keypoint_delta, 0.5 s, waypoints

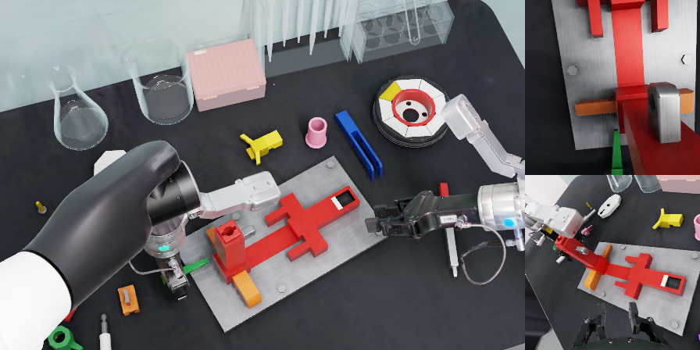R 159 948 395, -86 50 11, 41 55 73, 29. L -132 1051 351, -4 100 -3, 45 0 -89, 13. Camera 1089, 0 90 44, 100 0 0

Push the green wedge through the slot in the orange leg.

R500501500501502502497497496 L508508506494500512506500488
